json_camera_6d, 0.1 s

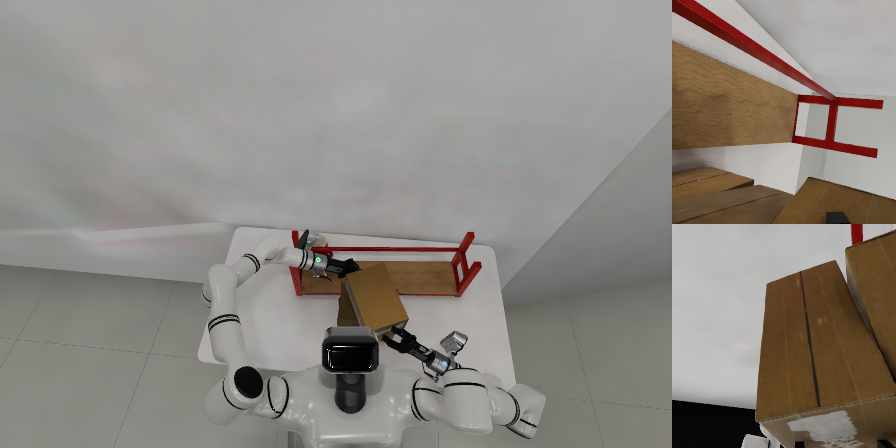R 165 335 1076, -87 -49 6, -30 61 73, 62. L 81 160 1181, 89 25 39, 46 -60 -66, 0. Camera 1331, -1 -55 -83
{"right": {"position": [0.165, 0.335, 1.076], "rotation": [0.398, -0.620, 0.676, -0.298, 0.610, 0.734], "gripper": 0.062}, "left": {"position": [0.081, 0.160, 1.181], "rotation": [-0.064, -0.762, 0.644, 0.459, -0.596, -0.659], "gripper": 0.000}}

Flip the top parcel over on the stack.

{"right": {"position": [0.166, 0.335, 1.075], "rotation": [0.401, -0.619, 0.675, -0.309, 0.602, 0.736], "gripper": 0.062}, "left": {"position": [0.084, 0.160, 1.180], "rotation": [-0.051, -0.756, 0.652, 0.454, -0.599, -0.659], "gripper": 0.000}}
